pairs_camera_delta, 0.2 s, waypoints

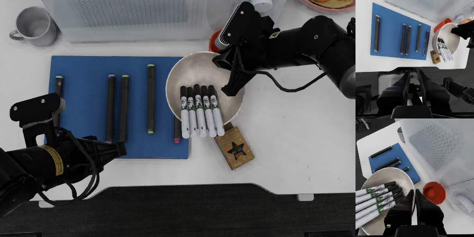R 81 -111 754, -58 -2 82, 48 -82 32, 6. L -129 55 644, 32 -5 95, 92 -22 -32, 21. Camera 856, 0 -23 -97

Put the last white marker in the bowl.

R: position x=+70 y=-10 z=+0 rotation rx=-2.7 ry=+0.8 rz=+6.0 grip=-6 | L: position x=-18 y=+8 z=+4 rotation rx=+3.6 ry=-4.1 rz=+1.4 grip=+1
